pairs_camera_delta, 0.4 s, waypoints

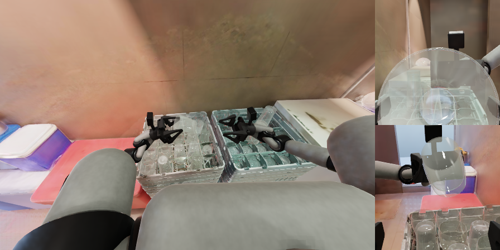R 162 12 532, -99 -7 -9, -2 -69 72, 81. L -37 -2 525, 93 -35 -14, 16 71 -69, 73. Base. Camera 1410, 0 -70 -71

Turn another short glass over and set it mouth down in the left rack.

R: position x=-32 y=-3 z=+0 rotation rx=+1.1 ry=-8.1 rz=+4.1 grip=+1 | L: position x=+12 y=+4 z=-11 rotation rx=+1.1 ry=+6.7 rz=-5.5 grip=-41 | base forward=+0 left=+0 turn_left=+0.0
